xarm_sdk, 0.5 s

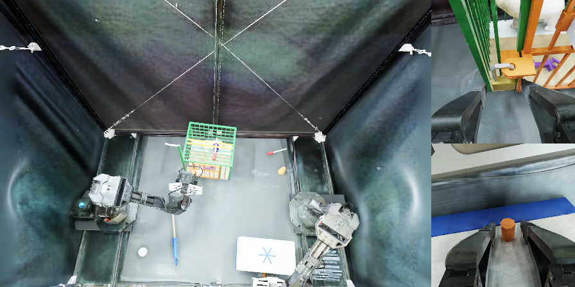R -271 -216 63, 23 12 -97, 9 99 15, 29. L 165 123 85, 86 -10 -49, -12 -99 -1, 43. Camera -216 10 1234, 44 -1 -90, 1 -100 2
right.set_servo_cartesian([-270.6, -216.3, 62.6, 171.4, 12.3, 173.0])
right.set_gripper_position(404)
left.set_servo_cartesian([164.7, 122.5, 84.5, -179.3, -60.5, -7.5])
left.set_gripper_position(602)

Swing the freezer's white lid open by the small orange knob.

right.set_servo_cartesian([-270.4, -216.4, 62.6, 171.5, 12.4, 173.0])
right.set_gripper_position(106)
left.set_servo_cartesian([164.6, 122.6, 84.5, -179.3, -60.5, -7.5])
left.set_gripper_position(588)
